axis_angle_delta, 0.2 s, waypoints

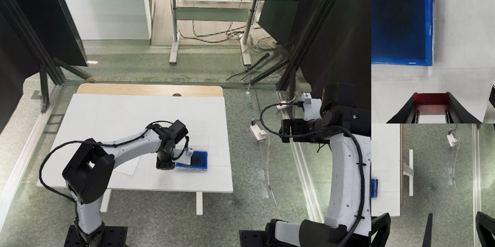R 274 -349 305, 45 1 -90, 1 -100 -1, 98. L 275 69 52, 7 -5 -100, -100 3 -7, 31. Camera -109 -2 903, 57 1 -82, 3 -100 1

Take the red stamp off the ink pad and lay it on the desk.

left position: -1.7 2.8 -1.7; rotation: 0.89 0.07 -0.45 20.1; gripper: 2.7
